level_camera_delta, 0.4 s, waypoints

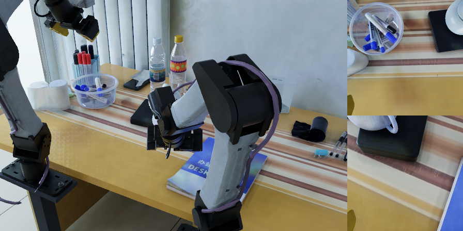R 9 576 815, 7 71 70, 100 -4 -6, 94. L -274 324 995, 23 86 45, 88 2 -48, 94. Camera 639, 0 51 86, 100 -1 0

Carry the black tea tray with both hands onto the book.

R480518532521499503500
